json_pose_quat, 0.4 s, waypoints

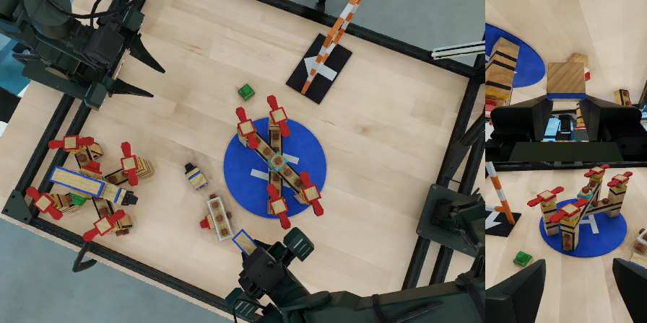R 1 -223 199, 0 88 -48, 100 0 0, 48. L 229 72 105, -27 -62 -74, 92 -39 0, 31. Camera 158 31 766, -14 -7 -99, -38 93 -1
{"right": {"position": [0.001, -0.223, 0.199], "rotation": [0.361, -0.609, -0.607, -0.361], "gripper": 0.048}, "left": {"position": [0.229, 0.072, 0.105], "rotation": [0.198, 0.777, 0.516, -0.303], "gripper": 0.031}}

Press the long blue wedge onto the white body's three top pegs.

{"right": {"rotation": [0.361, -0.610, -0.606, -0.360], "gripper": 0.049}, "left": {"position": [0.211, -0.003, 0.101], "rotation": [0.146, 0.848, 0.377, -0.343], "gripper": 0.021}}
